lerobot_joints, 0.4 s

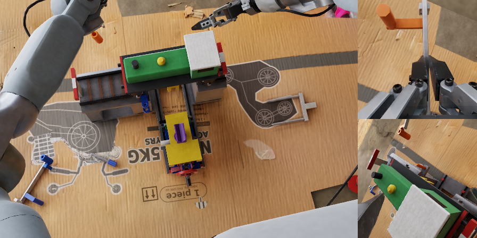R joints 29 51 -103 70 116 -21 -33, 576 -98 314, 17 73 -67, 51 -64 -57, 100. L joints 2 -68 45 -50 -115 25 -43, 732 160 217, 49 -2 -87, 29 -94 19, 6. Camera 110 65 1206, 26 -6 -96, -22 -98 0
{"right_j1.pos": 29.3, "right_j2.pos": 51.3, "right_j3.pos": -102.8, "right_j4.pos": 70.5, "right_j5.pos": 115.8, "right_j6.pos": -21.4, "right_j7.pos": -33.3, "right_grip.pos": 99, "left_j1.pos": 2.4, "left_j2.pos": -68.3, "left_j3.pos": 44.8, "left_j4.pos": -49.9, "left_j5.pos": -115.4, "left_j6.pos": 24.5, "left_j7.pos": -43.5, "left_grip.pos": 6}

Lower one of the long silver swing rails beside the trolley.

{"right_j1.pos": 29.2, "right_j2.pos": 51.3, "right_j3.pos": -102.9, "right_j4.pos": 70.5, "right_j5.pos": 115.8, "right_j6.pos": -21.2, "right_j7.pos": -33.4, "right_grip.pos": 100, "left_j1.pos": -0.5, "left_j2.pos": -70.1, "left_j3.pos": 50.6, "left_j4.pos": -57.6, "left_j5.pos": -115.9, "left_j6.pos": 24.2, "left_j7.pos": -50.2, "left_grip.pos": 0}
